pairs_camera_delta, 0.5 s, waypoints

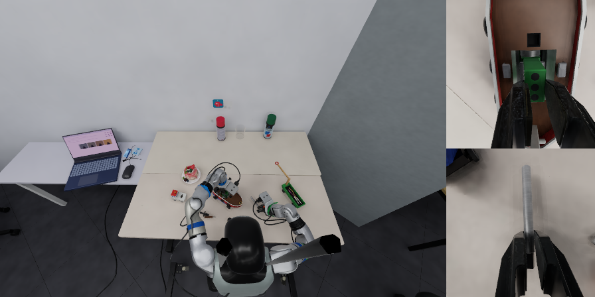R 204 330 966, -39 19 90, 86 -28 43, 9. L 10 238 961, 17 65 74, -59 67 -45, 18. Camera 1008, -3 -62 -78

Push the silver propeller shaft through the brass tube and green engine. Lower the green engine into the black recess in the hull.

R: position x=-41 y=+13 z=-16 rotation rx=-18.5 ry=-28.1 rz=-1.5 grip=-9 | L: position x=-4 y=+7 z=+7 rotation rx=+0.3 ry=-0.5 rz=+0.3 grip=-18
